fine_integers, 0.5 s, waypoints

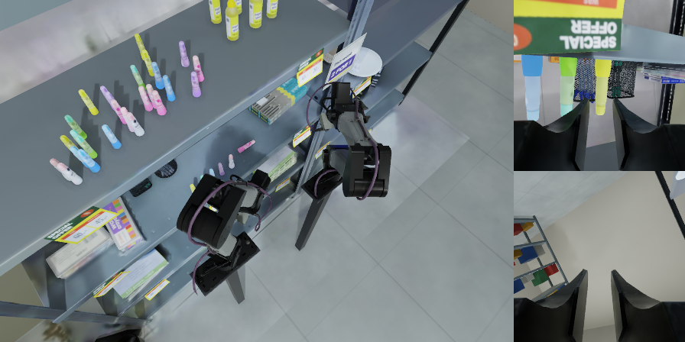R 76 -454 105, 4 -75 -66, 81 -36 46, 24. L 206 150 46, 72 31 -62, -45 89 -7, 25. Camera -228 296 967, 37 -31 -87, -64 -77 0
7563,-45351,10535,20638,10844,-4441,2440,20596,15007,4610,-5504,21778,1743,2517

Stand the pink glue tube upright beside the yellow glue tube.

7466,-46511,12127,20553,9984,-4419,2394,19837,12163,6538,-9937,19864,-560,2526
